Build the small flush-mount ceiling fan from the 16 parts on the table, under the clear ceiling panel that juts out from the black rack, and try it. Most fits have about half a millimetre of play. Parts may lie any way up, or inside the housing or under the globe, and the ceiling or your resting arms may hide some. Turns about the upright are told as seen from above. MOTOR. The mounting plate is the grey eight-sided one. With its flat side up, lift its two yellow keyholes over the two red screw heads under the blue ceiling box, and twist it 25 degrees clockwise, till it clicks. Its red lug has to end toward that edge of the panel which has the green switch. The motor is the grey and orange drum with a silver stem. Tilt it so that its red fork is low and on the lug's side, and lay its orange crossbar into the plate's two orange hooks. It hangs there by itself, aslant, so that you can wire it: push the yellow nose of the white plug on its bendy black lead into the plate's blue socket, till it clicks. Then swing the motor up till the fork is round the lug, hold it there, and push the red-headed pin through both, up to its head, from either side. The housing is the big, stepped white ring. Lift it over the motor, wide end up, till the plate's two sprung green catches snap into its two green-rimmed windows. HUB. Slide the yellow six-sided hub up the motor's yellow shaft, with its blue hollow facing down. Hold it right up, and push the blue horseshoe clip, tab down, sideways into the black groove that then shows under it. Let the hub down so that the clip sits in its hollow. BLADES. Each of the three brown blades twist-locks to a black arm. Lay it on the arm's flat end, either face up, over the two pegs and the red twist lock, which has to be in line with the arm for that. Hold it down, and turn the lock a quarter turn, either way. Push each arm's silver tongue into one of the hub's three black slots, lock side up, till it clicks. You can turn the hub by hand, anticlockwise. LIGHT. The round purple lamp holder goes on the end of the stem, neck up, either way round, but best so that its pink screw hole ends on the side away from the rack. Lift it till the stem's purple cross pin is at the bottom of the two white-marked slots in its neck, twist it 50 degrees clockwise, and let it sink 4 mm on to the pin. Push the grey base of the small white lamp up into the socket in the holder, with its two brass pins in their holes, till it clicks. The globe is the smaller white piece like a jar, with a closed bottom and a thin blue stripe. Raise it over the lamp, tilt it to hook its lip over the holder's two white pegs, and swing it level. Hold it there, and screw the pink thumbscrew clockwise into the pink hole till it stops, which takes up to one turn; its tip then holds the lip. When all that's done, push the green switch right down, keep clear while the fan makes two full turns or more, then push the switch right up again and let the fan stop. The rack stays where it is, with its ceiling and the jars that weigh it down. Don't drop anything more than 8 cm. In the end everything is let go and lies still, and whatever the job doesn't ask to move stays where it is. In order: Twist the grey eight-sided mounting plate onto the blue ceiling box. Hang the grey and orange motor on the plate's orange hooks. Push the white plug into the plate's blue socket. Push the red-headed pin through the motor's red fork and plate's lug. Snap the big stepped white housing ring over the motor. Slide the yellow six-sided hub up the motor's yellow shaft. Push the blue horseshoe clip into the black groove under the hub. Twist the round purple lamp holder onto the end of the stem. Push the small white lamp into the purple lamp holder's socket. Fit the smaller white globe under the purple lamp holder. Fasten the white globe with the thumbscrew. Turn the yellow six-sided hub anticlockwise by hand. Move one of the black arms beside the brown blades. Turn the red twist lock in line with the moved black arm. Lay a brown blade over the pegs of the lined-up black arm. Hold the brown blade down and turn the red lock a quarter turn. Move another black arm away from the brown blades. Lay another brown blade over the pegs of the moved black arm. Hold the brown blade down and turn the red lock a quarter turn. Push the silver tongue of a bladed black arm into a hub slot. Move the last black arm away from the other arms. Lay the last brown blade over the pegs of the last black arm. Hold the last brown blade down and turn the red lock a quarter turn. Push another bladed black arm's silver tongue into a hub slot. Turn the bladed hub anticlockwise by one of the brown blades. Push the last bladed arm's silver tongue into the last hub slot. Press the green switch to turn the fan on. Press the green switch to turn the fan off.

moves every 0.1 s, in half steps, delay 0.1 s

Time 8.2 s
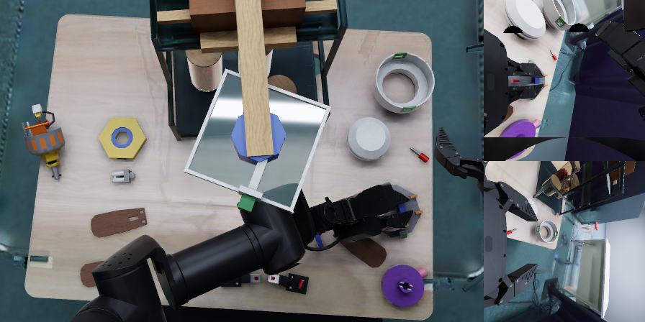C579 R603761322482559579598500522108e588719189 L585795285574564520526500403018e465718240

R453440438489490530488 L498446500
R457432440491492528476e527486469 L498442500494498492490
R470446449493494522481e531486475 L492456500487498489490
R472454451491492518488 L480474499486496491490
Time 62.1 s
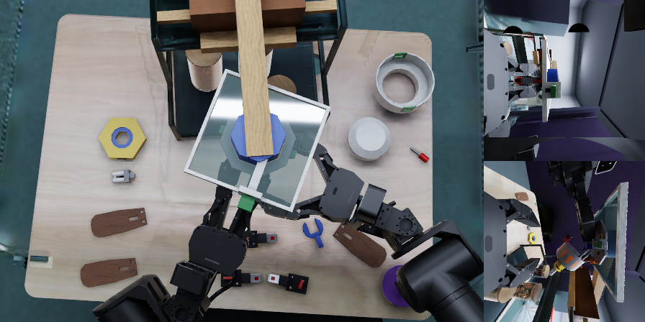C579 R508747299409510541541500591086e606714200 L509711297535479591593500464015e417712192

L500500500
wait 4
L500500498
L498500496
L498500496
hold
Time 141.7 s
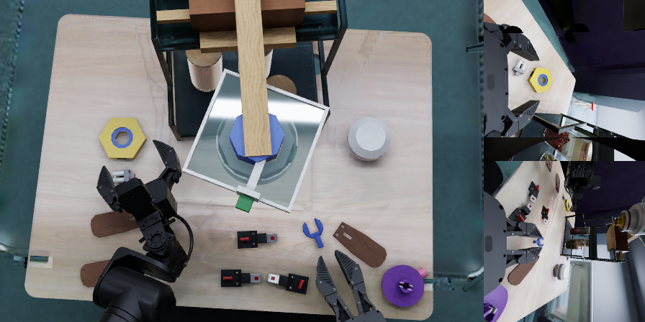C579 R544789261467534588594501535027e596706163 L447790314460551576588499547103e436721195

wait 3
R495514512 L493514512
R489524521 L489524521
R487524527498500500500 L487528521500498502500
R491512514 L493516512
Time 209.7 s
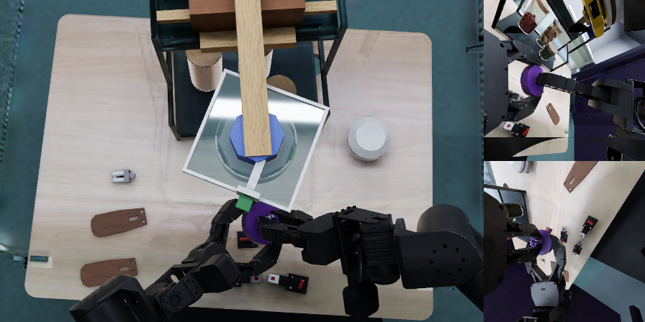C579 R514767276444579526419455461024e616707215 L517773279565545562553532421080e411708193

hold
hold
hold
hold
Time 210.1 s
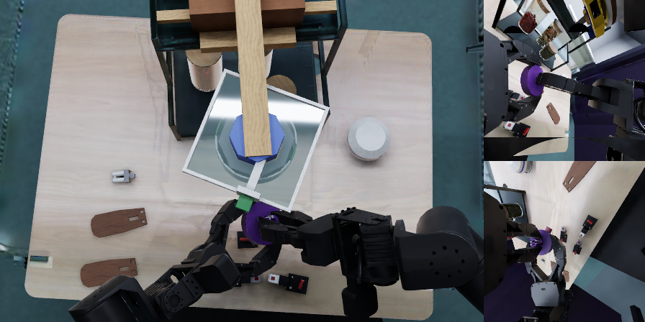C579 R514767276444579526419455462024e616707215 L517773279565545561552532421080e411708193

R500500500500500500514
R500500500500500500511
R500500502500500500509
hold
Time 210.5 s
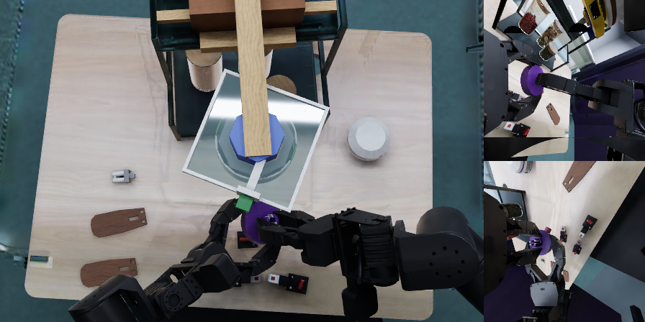C579 R514767275444579526419455462033e616707215 L516773279565545562553532421080e411708193

hold
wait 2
R514480495
R526462489
R539452486
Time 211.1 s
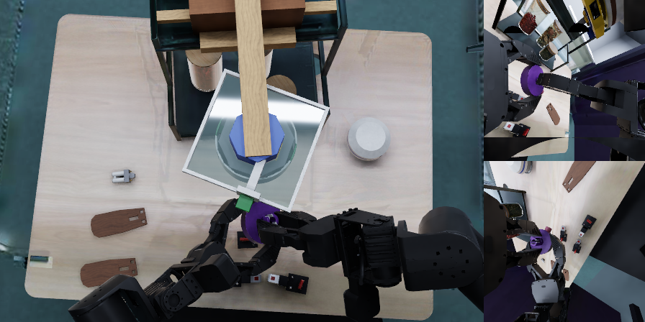C579 R515765275444579526419455462034e617706215 L516773279565545562553532421080e411708193

R541450484
R526470493
R510492500
hold
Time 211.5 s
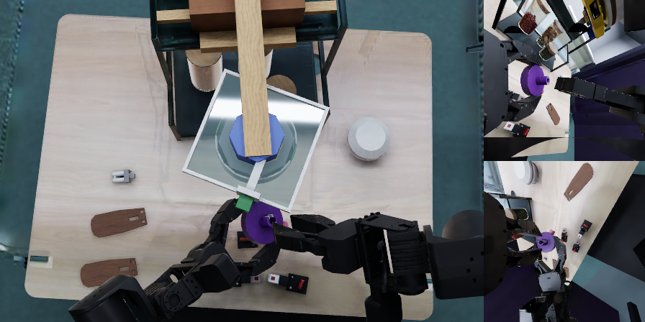C579 R521757272444579526419455462034e623702213 L517773279565545562553532421080e411708193

hold
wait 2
R506500500492508506523 L491492526500496490490
R508500500487514515522 L480484555501492480490
R512504499487516515518 L473486563501490482490
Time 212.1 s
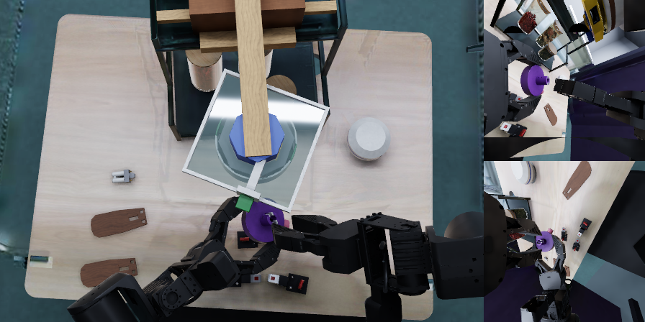C579 R521757272442577525420451466045e624701211 L516771282566541562555529422080e412709193

R514508499483518517528 L479482559501490476490
R512506499479522521523 L487470559503488468490
R514510501477526521520 L489466559503488468490
R512510499475524521509 L494462550501488468490
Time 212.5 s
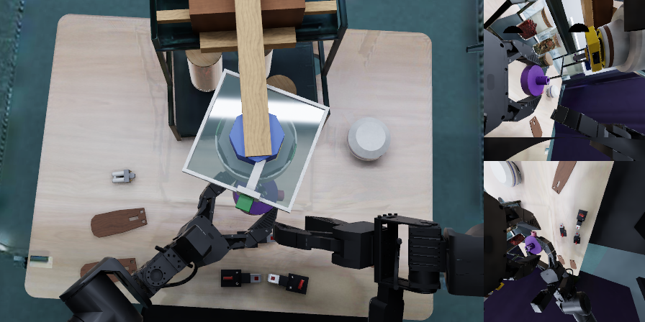C579 R523757273435572525424437484074e626700206 L513766293569527567565517426080e416712196

R510510502475524521500 L496456546501488468490
R508510506477524521500 L498456540501488468490
R504510504477524523500 L497450528501492480490
R504510504477524523500 L497446514500496492490
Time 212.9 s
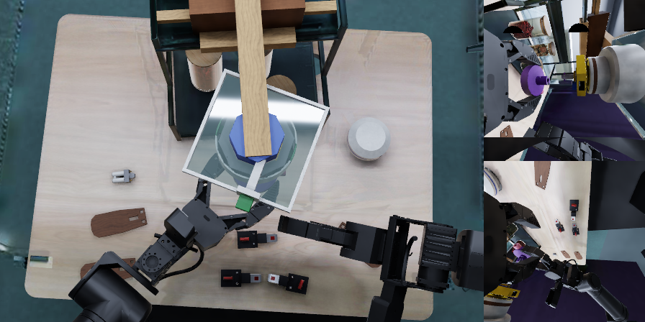C579 R524758273428565525435425507079e626700200 L513756301568511573573502432080e422716197

R504510506475524523500 L496460506
R500510506475524523500 L498486502
R498510510477526523500 L498504500
R496510508477524523500 L496504500
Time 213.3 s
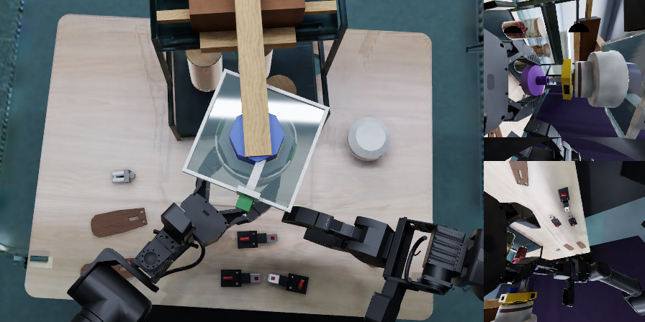C579 R524759275422557527451418530079e624701196 L513750303567510573574500432080e421715196

R496512508475524523500 L496504500
R496512510477524523500 L496504500
R494510510477524523500 L496504500
R494510510475524523500 L496504500
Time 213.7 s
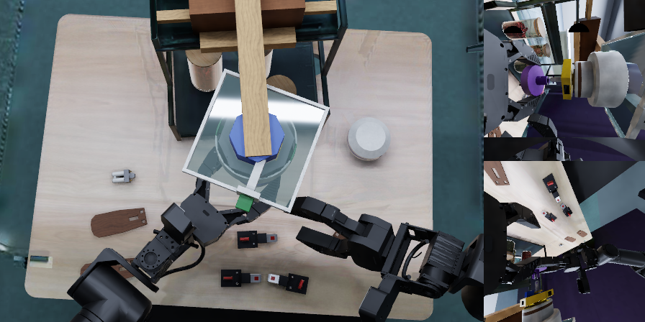C579 R523761277418548532472418550079e620704192 L513750303567510573574500432080e421715196

R495510512477524523500
R493512512477522523500
R491512514477522525500
R489512515477524525500
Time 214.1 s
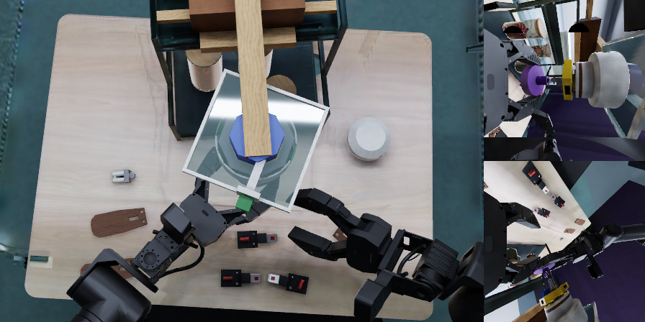C579 R522763279417540538494425566079e616707189 L513750303567510573574500433080e421715196

R487512515475524525500
R485512515475522525500
R487512517477522523500
R485512515477524523500
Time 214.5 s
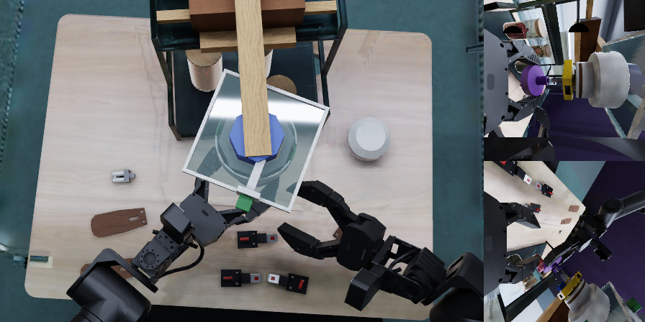C579 R520764283417532546518438576079e609710186 L513751303567510573574500433080e421715196

R485512515477524525500
R483512515477522525500
R485514519477522525500
R483512519477524525500
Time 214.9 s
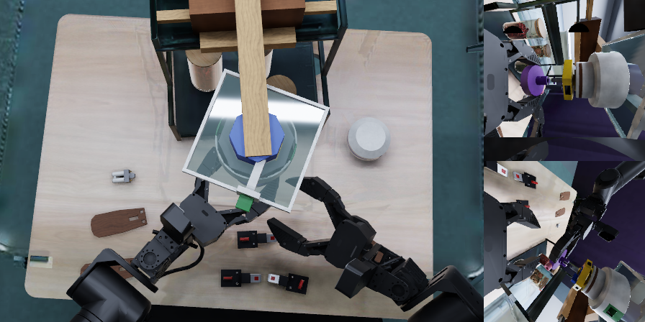C579 R517766287421527555540456580079e601713183 L513751303567510573574500433080e421715196

R481512519477524525500
R479510519477522525500
R483510519479520523500
R485508517483518519500
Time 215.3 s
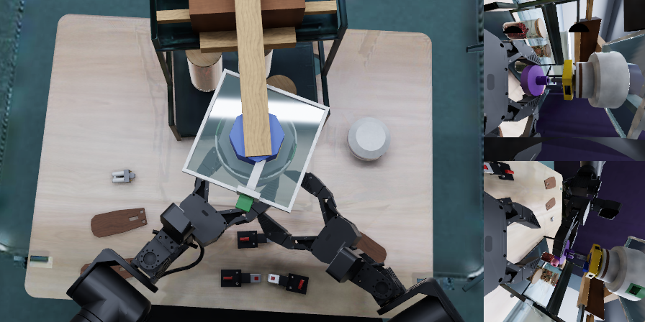C579 R514768291426523563559477577079e593716181 L513751303567510573574500433080e421715196

R487508513487516517500e492504506
R490504506492508510500e511502514
R490506504492504506500
R494504508492506506500
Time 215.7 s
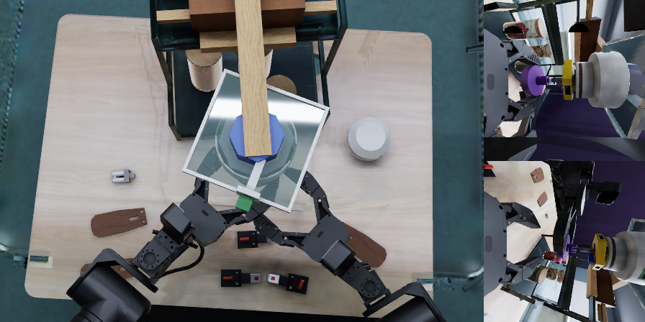C579 R512770293430521568568489573079e591716182 L513751303567510573574500433080e421715196

R490502508492508508500
R492502508492508510500e502502510
R492504508492508510500e507502512
R492504506494506506500
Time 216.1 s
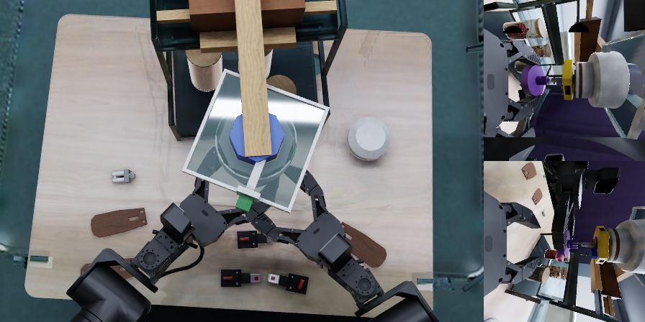C579 R511770295433521571572497569079e589717182 L513751303567510573574500433080e421715196

R494502502
R496500500
hold
hold
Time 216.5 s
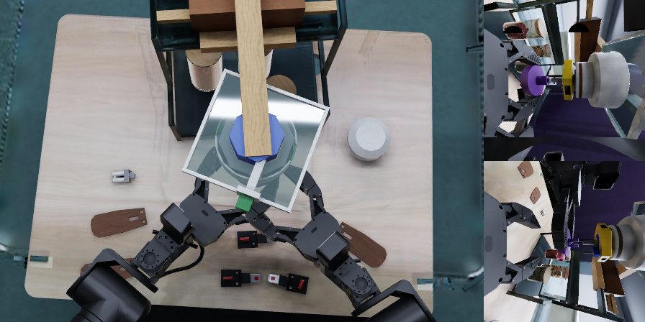C579 R511771296434521572574500568079e589717183 L513751303567510573574500433080e421715196

L500494502502496498490
L500488502502494498490
L502492500
L502494500
L502496502
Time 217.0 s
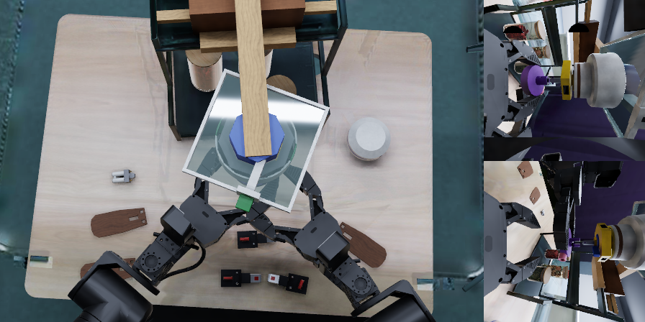C579 R510771296434521572574500568079e589717183 L513750303565509575575500434080e421715195

L502496502
L502496502
L502496502
L502496502
L502496500
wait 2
L500498500
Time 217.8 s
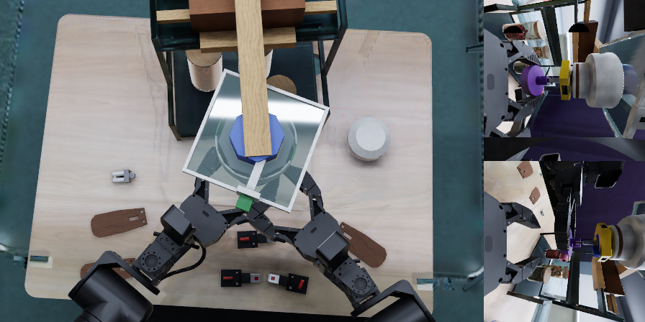C579 R510771296434521572574500568079e589717183 L513749303565509575576500434080e421715195

L500492500
L500490500
L500492500
L500494500
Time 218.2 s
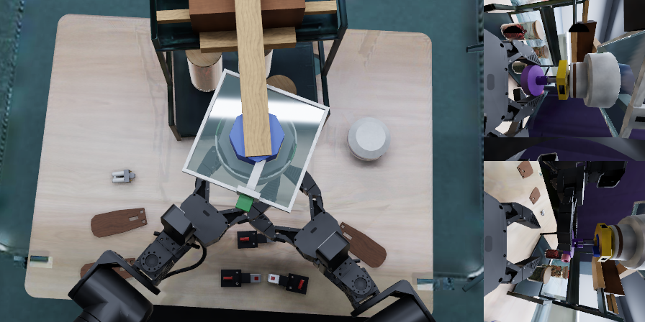C579 R510771296434521572574500568079e589717183 L513747303565509575576500435080e421715195

L500490500
L498488500
L498490500
L498492500
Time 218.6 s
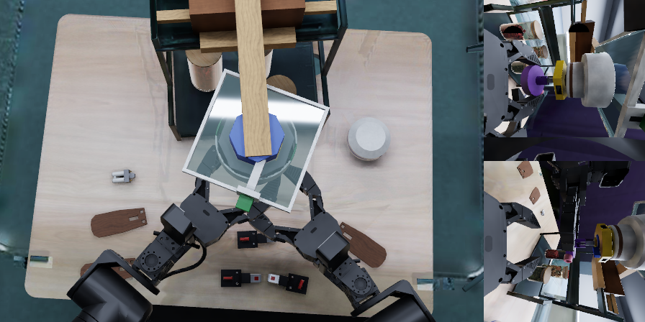C579 R510771296434521572574500567079e589717183 L513746303565509575576500434080e420714194

L498492500
L498488500
L500492500
L500490500
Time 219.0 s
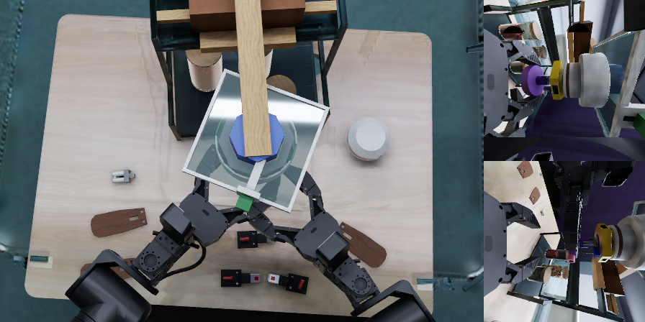C579 R510771296434521572574500567079e589717183 L513744303565509575576500435080e419714194

L500490500
L498488500
L498492500
L498492500
